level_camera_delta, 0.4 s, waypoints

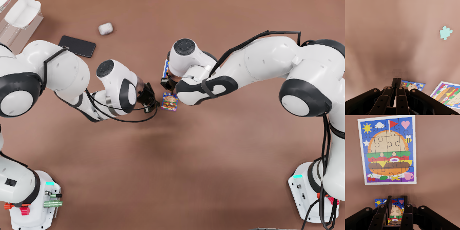R 15 1282 570, -6 100 1, 98 6 -16, 26. L -64 1268 512, 42 91 1, -7 2 100, 0. Camera 1302, 0 94 34, 100 0 0

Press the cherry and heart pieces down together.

R503483497499533501474 L527504504500501500501
